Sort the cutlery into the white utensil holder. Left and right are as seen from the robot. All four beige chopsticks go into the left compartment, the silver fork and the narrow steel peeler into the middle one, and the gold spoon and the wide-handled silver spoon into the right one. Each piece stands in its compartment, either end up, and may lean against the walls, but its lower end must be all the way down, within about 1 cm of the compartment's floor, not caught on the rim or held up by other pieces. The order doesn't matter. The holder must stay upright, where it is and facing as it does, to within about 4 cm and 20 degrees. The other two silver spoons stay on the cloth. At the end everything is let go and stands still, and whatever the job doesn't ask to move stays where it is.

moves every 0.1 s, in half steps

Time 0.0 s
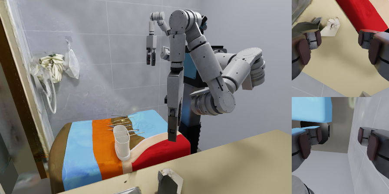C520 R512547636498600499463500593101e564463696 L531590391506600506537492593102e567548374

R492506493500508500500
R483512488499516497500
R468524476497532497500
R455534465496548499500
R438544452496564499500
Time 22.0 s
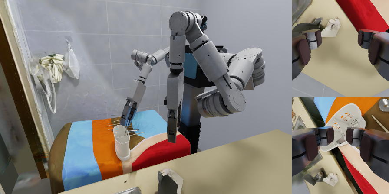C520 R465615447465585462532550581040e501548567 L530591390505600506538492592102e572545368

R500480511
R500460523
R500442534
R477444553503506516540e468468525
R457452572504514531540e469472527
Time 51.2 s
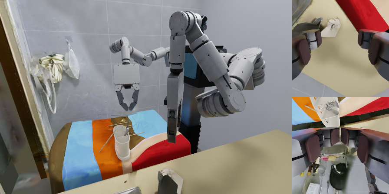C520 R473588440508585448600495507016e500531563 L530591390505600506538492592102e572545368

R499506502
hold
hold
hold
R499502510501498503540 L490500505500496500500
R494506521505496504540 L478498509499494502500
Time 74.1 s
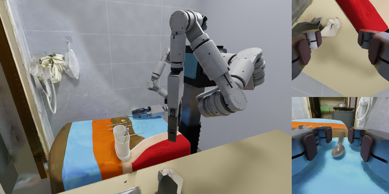C520 R470650547402509481481502598051e518599607 L531591391505600506537493593102e572544368

R500514500
R500510500
R500504500e508508513
Re506506513
R501504504
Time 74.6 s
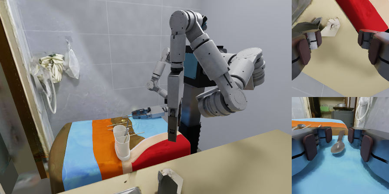C520 R469651547402508481481503598051e519601608 L531591391505600506537493593102e572544368

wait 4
R500502500
R500502500500500500468
R500500500500500500468
hold
R500500500500500500505
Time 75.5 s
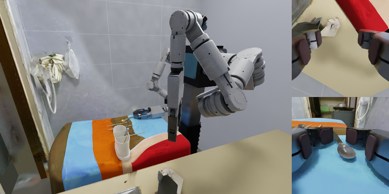C520 R470651547402508481481503598019e519601608 L531591391505600506537493593102e572544368

hold
hold
hold
hold
hold
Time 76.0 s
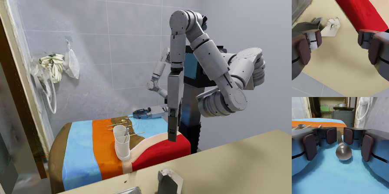C520 R469651547402508481481503598018e519601608 L531591391505600506537493593102e572544368

hold
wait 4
R500492500
R500484500
R500470500
R498456499
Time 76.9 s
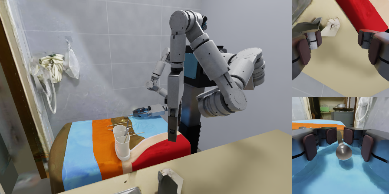C520 R470647547402509481481503598017e518600608 L531591391505600506537493593102e572544368

R499462497
R501472498e494500511
R500486500e502504513
hold
hold
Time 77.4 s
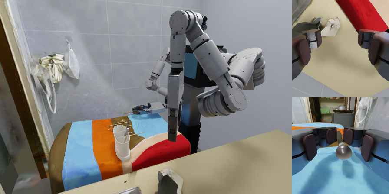C520 R469641547402508481481503598017e514598609 L531591391505600506537493593102e572544368

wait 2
R492494493494498498500
R482490485491496495500
R461478471483496489500
R445468459474496484500
R429458438465504479500
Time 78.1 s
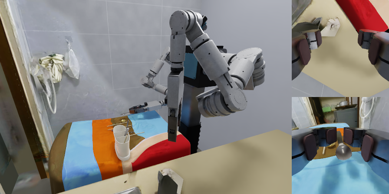C520 R461637539404515476480521596017e507592610 L531591391505600506537493593102e572544368

R420454422461512473500
R418452409458524470500
R421454406457534465500e507482434
R437444399455540460500e521480406
R445436398452546455500
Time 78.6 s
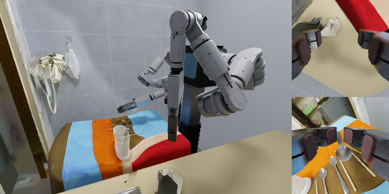C520 R441624514409540493519559579018e504583595 L531591391505600506537493593102e572544368

R473422399451542453500
R495408402453540453500
R515402405455534454500
R531400407455528454500
R536400413456524457500
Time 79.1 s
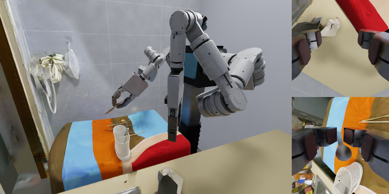C520 R443600488433574494568564536018e510562566 L531591391505600506537493593102e572544368

R539400416458520457500e472378458
R534398417455518454500
R530398417452518449500
R539464421455524435500
R546522425459528424500
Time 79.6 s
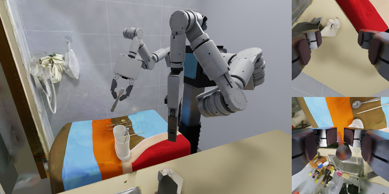C520 R454583466475591467597526498017e505537559 L531591391505600506537493593102e572544368

R539556450475524438500e472484518
R527568472488518457500e470498525
R508554488494512475500
R504534495497510484500
R503516497498506493500
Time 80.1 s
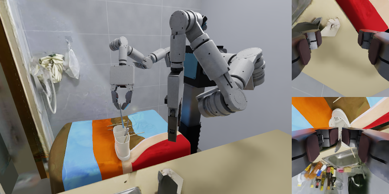C520 R459596459499592460598494483017e501536562 L531591391505600506537493593102e572544368

hold
Re494496506
Re494494506
R497502503
hold
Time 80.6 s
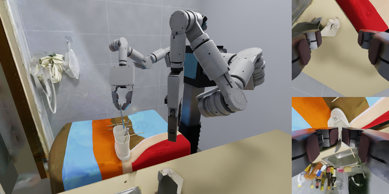C520 R459596459499591459598493483017e500537563 L531591391505600506537493593102e572544368

hold
R495500502
R488502504
R481508506
R478512509e481488519
R478524507e480494520
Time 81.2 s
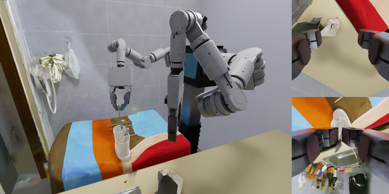C520 R455598460499591459598493483017e498536565 L531591391505600506537493593102e572544368

R476534508
R486538503
R494542500
R499542496
R499540496e494508511
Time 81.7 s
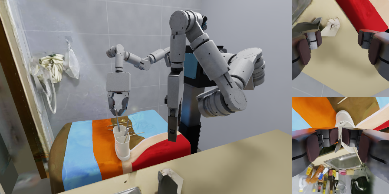C520 R453608459499591459598493483017e497540567 L531591391505600506537493593102e572544368

R499536496e492504512
R498536499
R501532496
R501530496
R501524496
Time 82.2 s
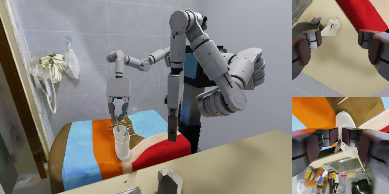C520 R452616458499591459598493482017e496543568 L531591391505600506537493593102e572544368

R501522498
R500510500e494492506
Re492490506
R496502505
hold
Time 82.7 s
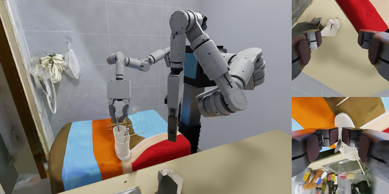C520 R453619458499591459598493483017e496543569 L531591391505600506537493593102e572544368

hold
R500502500500500500511
R500504500500500500511
R499494502500500500516
R501484504500500500515
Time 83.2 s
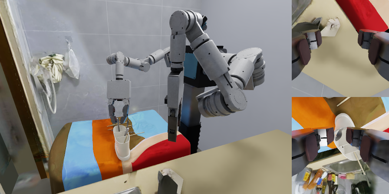C520 R453618459499591460598493483040e496543569 L531591391505600506537493593102e572544368

R501490504
Re494492504
Re495490502
R496500501
hold
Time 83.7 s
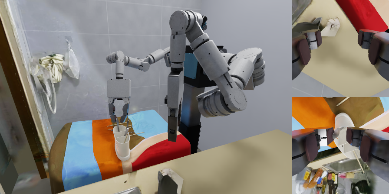C520 R453617459499591459598493483040e495542570 L531591391505600506537493593102e572544368

hold
hold
R498490506
R496480511
R496466535506494506540
R497456556510488512540
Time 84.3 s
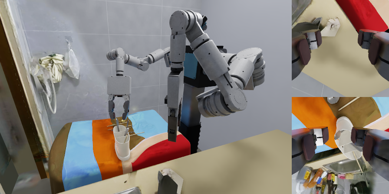C520 R452612465498593462599496486073e493542572 L531591391505600506537493593102e572544368

R499464585520482526533
R503474611530476536522
R504486620532476541506e477512541
R500498625535478544500e479516541
R484532603543472558500
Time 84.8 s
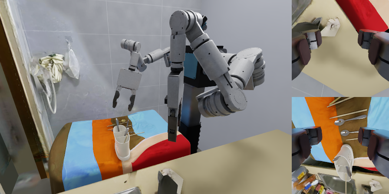C520 R453608495467594487593534512101e489546580 L531591391505600506537493593102e572544368

R472562579548466568500
R473574535550456569500
R475580499551450565500
R495566513554446562500
R511552540557444561500e528562504
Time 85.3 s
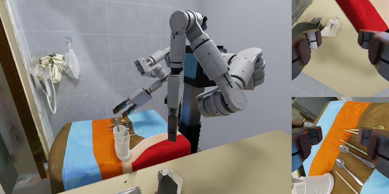C520 R446626505418558499542560568101e496556578 L531591391505600506537493593102e572544368

R516542555558442557500e511562527
R525540562560440551500
R528540553558440551500
R535544540554440551500e499556551
R543550535543454545500e520580550
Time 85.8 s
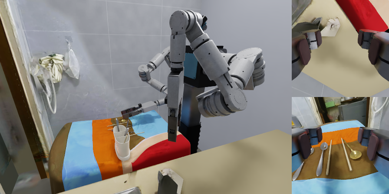C520 R453636518407518470473518594101e497570587 L531591391505600506537493593102e572544368

R548558538533470539500
R532548522518484521500
R514536509504496506500e520544533
R503516503e511528529
R500508506
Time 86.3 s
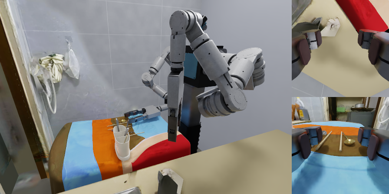C520 R459645521408509461461503592101e504583593 L531591391505600506537493593102e572544368

hold
hold
R499502502502500501460
R499504502502500501460
R497510501500500500468
R499514504500502500473e511524527
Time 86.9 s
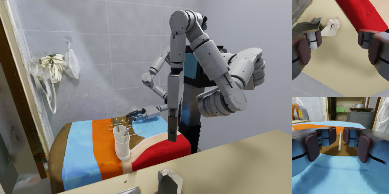C520 R459646522408509461462503592030e504584594 L531591391505600506537493593102e572544368

R499516502500502500505e514530533
R498520506
R499518504
R499516502
R496510501e508514518
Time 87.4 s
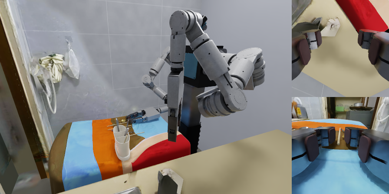C520 R458650522408509462462503593033e506588598 L531591391505600506537493593102e572544368

R491504497e505512523
R487506500
R490504499
R494506500
R497508501
